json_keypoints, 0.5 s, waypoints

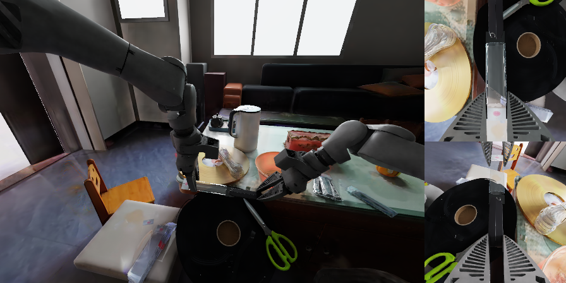R 504 -155 73, 23 57 -79, 97 -8 22, 27. L 522 87 107, 21 -6 -98, -97 11 -22, 41. Base. Camera 31 23 531, 89 0 -45, 0 -100 0
{"right": {"points": [476.5, -222.6, 168.1, 480.4, -152.7, 67.7, 526.6, -156.7, 78.0]}, "left": {"points": [496.7, 93.8, 224.0, 492.6, 90.4, 100.3, 551.8, 83.9, 113.6]}, "base": [0.0, 0.0, 0.000]}

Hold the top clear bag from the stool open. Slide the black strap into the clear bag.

{"right": {"points": [478.5, -217.3, 169.8, 495.9, -148.4, 72.5, 515.4, -150.1, 76.9]}, "left": {"points": [496.7, 93.8, 224.0, 512.5, 88.3, 104.8, 531.9, 86.1, 109.1]}}
